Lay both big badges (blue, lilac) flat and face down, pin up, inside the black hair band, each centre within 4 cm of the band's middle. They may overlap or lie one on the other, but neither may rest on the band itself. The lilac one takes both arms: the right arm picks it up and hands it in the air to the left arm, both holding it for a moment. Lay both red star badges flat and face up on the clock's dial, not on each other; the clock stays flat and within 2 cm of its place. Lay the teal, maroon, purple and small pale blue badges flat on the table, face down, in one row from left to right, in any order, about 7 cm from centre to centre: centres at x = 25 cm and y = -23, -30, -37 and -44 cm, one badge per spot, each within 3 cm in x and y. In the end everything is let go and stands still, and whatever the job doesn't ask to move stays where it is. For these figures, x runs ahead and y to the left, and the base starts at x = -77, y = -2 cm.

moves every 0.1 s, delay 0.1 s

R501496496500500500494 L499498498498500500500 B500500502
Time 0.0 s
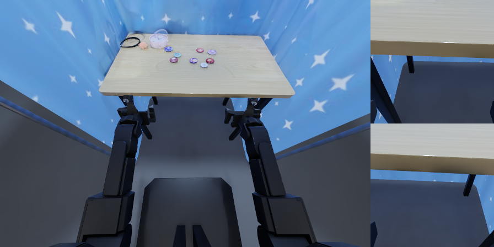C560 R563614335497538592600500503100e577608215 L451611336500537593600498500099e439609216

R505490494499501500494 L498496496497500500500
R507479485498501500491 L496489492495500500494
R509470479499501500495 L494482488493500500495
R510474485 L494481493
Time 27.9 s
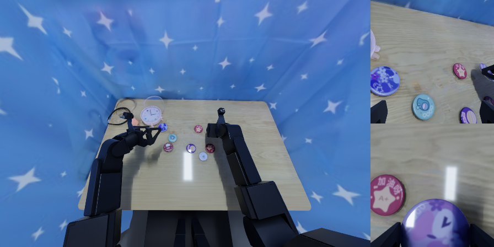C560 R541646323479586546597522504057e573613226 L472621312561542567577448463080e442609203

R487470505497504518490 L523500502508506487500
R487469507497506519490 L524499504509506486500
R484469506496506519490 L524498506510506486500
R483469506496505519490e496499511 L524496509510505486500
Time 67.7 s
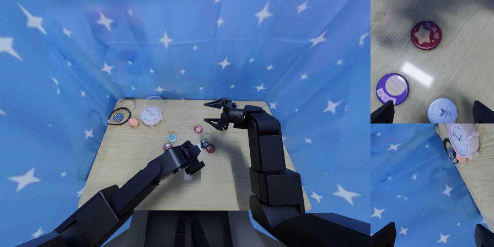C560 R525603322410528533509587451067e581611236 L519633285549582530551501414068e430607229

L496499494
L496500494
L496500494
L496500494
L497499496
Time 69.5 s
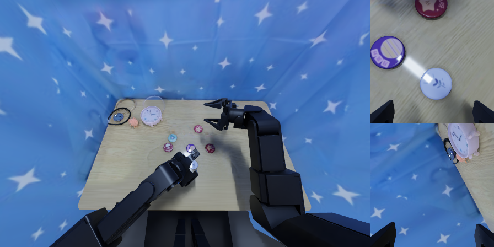C560 R525603322410528533509587451067e581611236 L511639275545582537563500423068e425605213

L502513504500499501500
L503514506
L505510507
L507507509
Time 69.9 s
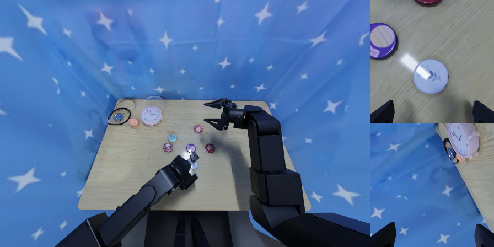C560 R525603322410528533509587451067e581611236 L511644274544582536565498424068e426605211

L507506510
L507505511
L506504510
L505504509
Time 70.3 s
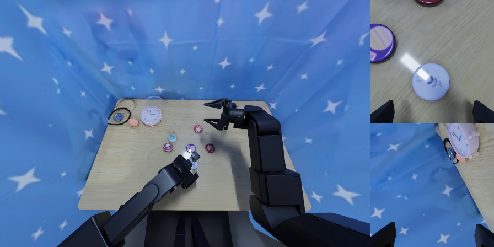C560 R525603322410528533509587451067e581611236 L512646275544583536565498424068e428606212

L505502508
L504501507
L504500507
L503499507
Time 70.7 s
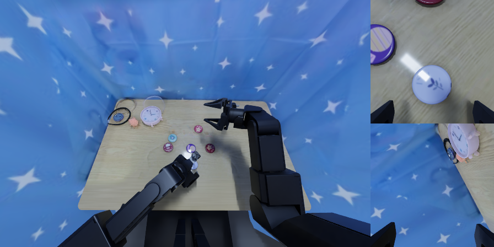C560 R525603322410528533509587451067e581611236 L512647276544583536565499424068e428606212

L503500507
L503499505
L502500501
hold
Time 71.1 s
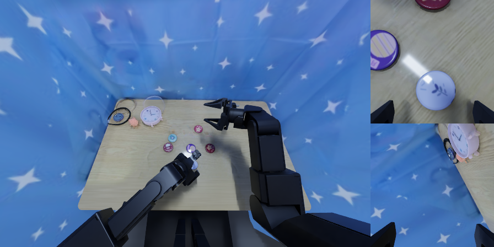C560 R525603322410528533509587451067e581611236 L513647277543582537565500424068e429607213

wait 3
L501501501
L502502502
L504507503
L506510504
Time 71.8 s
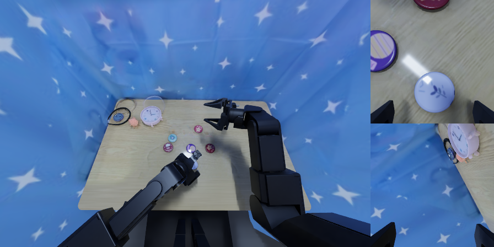C560 R525603322410528533509587451067e581611236 L514648278543582537565500424068e429607214

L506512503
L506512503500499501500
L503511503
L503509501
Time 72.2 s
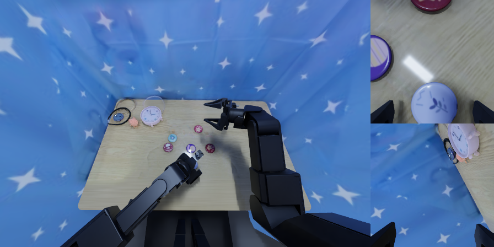C560 R525603322410528533509587451067e581611236 L516652279543582538565501424068e432608215

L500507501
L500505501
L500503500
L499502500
